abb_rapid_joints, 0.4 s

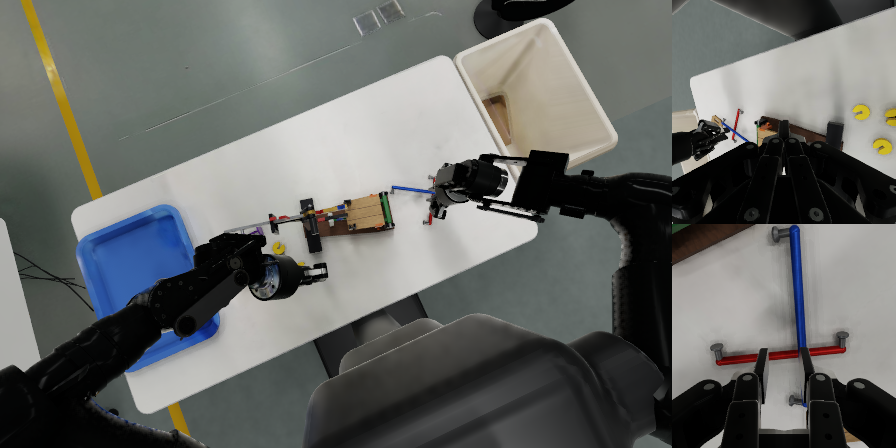R joints 45 -34 7 80 -124 47 6, 321 -246 69, 11 3 -99, 84 -54 7, 26. L joints -105 29 38 -106 8 -28 8, 223 87 237, -19 -48 -86, 10 86 -50, 0. Camera 235 51 926, 11 -4 -99, -33 -94 0
T_ROB_R: MoveAbsJ [44.7,-34.3,7.2,80.1,-124.4,47.4,5.8], vmax, fine, tool0;
T_ROB_R: g_MoveTo 26.2;
T_ROB_L: MoveAbsJ [-105.4,28.6,37.6,-106.3,7.7,-28.3,8.1], vmax, fine, tool0;
T_ROB_L: g_MoveTo 0.0;

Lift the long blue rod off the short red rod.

T_ROB_R: MoveAbsJ [47.3,-32.2,1.5,79.6,-125.7,48.7,2.1], vmax, fine, tool0;
T_ROB_R: g_MoveTo 26.9;
